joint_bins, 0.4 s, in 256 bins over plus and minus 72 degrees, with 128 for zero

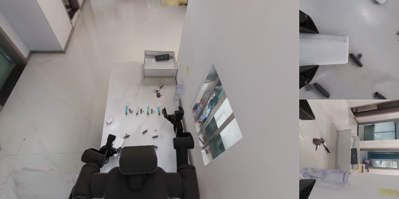R joints -1 -7 -2 -120 -7 40 7, 594 -228 217, 96 14 -24, 15 -99 0, 108. L joints 20 21 -1 -147 17 89 -3, 315 208 44, 48 -17 -86, -34 -94 0, 63. Camera -86 -49 1313, 56 0 -83, 1 -100 1

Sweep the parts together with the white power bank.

128 128 128 128 128 128 128 255 131 126 124 133 135 121 142 142
